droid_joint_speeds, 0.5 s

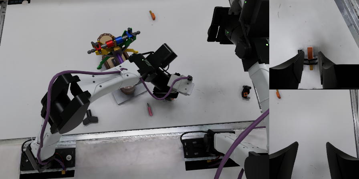R joints -3 69 68 -34 1 2, 351 -326 246, 81 -6 -58, -8 -100 -2, 59. L joints -57 129 101 -33 40 49, 200 -180 54, -35 -66 -67, -89 46 0, 31. Camera -30 -28 804, 33 -1 -94, -7 -100 -1

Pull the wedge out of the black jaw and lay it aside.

[0.00, 0.00, 0.00, 0.00, 0.00, 0.00, 0.31, 0.00, 0.01, 0.02, 0.00, 0.00, 0.00, 0.65]
